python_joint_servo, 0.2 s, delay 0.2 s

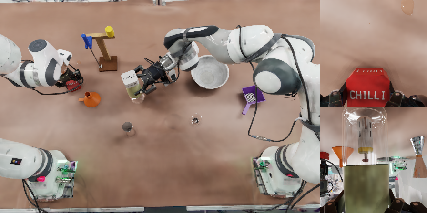R joints 31 48 17 -94 83 119 39, 336 142 138, -49 84 -22, -86 -51 -1, 68. L joints -14 15 4 -150 -8 167 -25, 418 476 14, 0 0 -100, 40 -92 0, 62. Camera -82 9 1055, 33 0 -94, -1 -100 -1
right.servo_j([0.548, 0.833, 0.300, -1.646, 1.457, 2.074, 0.684])
right.gripper.move(0.068)
left.servo_j([-0.237, 0.267, 0.076, -2.627, -0.142, 2.916, -0.435])
left.gripper.move(0.062)

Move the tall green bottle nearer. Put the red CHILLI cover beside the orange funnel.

right.servo_j([0.551, 0.833, 0.302, -1.653, 1.460, 2.078, 0.687])
right.gripper.move(0.082)
left.servo_j([-0.235, 0.259, 0.074, -2.643, -0.144, 2.926, -0.431])
left.gripper.move(0.085)
